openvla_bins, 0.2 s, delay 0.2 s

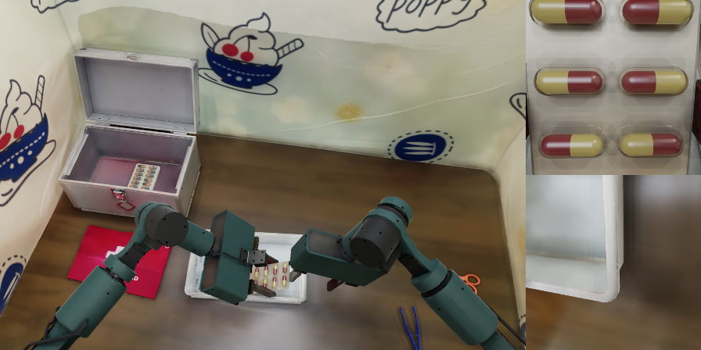R 95 201 908, -34 52 78, 93 28 22, 70. L 13 199 930, 71 47 53, -9 81 -58, 57. Camera 924, 0 -58 -82

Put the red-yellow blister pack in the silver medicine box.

137 112 104 127 127 127 148 127 111 106 128 128 128 152
